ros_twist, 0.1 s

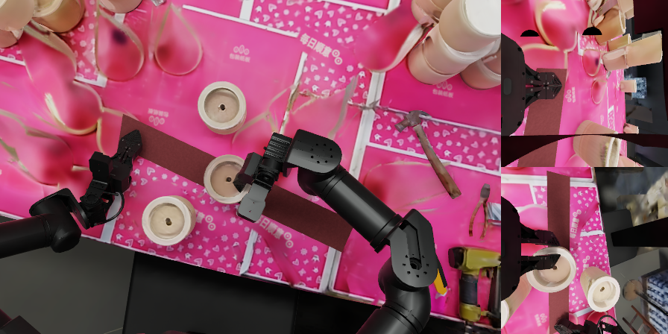R 360 -60 126, -28 14 -95, 27 96 7, 21. L 450 266 21, 78 -9 -61, -12 -99 1, 0. Camera 364 -69 1352, 4 1 -100, 17 -99 0

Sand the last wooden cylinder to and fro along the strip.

right_twist: {linear: {x: 0.014, y: 0.048, z: 0.000}, angular: {x: 0.00, y: 0.00, z: 0.00}}
right_gripper: {position: 0.000}
left_twist: {linear: {x: 0.000, y: -0.007, z: -0.002}, angular: {x: 0.00, y: 0.00, z: 0.00}}
left_gripper: {position: 0.000}
